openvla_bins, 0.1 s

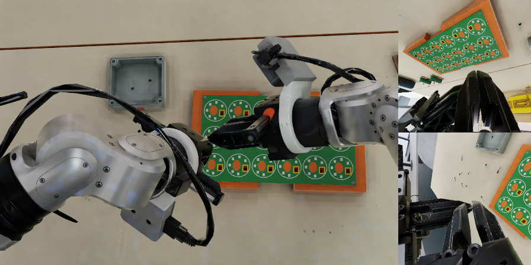R 23 3 582, -81 12 58, 50 -37 78, 8. L 6 19 587, 38 -8 92, -81 -51 29, 2. Camera 690, -8 -26 -96

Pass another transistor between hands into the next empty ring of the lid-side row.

128 128 128 128 128 128 29 128 128 128 128 128 128 0
